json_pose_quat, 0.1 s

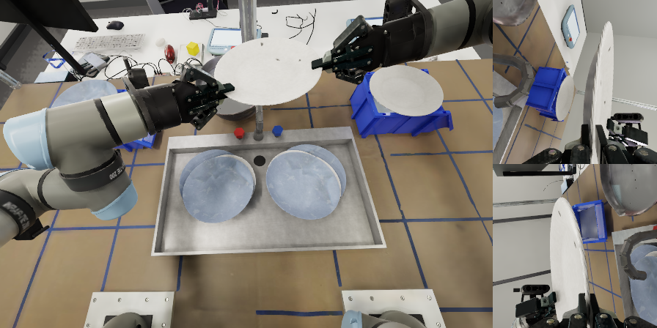R 578 -149 392, 9 93 -36, -14 -34 -93, 5. L 528 40 387, 52 -81 -28, 28 -15 95, 9. Camera 227 -10 687, 41 4 -91, -2 -100 -6
{"right": {"position": [0.578, -0.149, 0.392], "rotation": [0.566, -0.820, 0.085, 0.003], "gripper": 0.005}, "left": {"position": [0.528, 0.040, 0.387], "rotation": [0.587, 0.748, 0.283, 0.126], "gripper": 0.009}}

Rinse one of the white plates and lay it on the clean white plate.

{"right": {"position": [0.579, -0.152, 0.398], "rotation": [0.566, -0.820, 0.084, 0.002], "gripper": 0.000}, "left": {"position": [0.527, 0.043, 0.395], "rotation": [0.588, 0.748, 0.282, 0.125], "gripper": 0.031}}
